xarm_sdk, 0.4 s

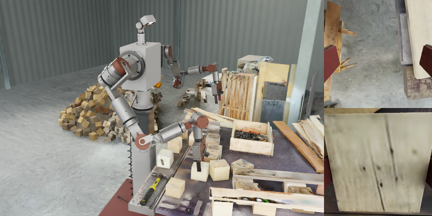R 456 -263 76, 13 1 -99, -1 -100 -1, 84. L 428 662 170, 16 -3 -99, -17 -99 0, 84. Base. Head 0 57. Camera 684 -1696 950, -29 89 -34, 95 31 0
right.set_servo_cartesian([456.1, -263.3, 76.0, -179.6, -7.2, -0.6])
right.set_gripper_position(850)
left.set_servo_cartesian([427.7, 661.7, 170.2, 179.8, -9.4, -9.8])
left.set_gripper_position(850)
base.move(0.0, 0.0, 0.0)
head.move(0.0, 57.3)

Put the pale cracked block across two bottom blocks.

right.set_servo_cartesian([456.2, -263.4, 75.0, -179.8, -7.2, -0.5])
right.set_gripper_position(677)
left.set_servo_cartesian([427.6, 661.9, 170.3, 179.8, -9.4, -9.7])
head.move(0.0, 57.2)
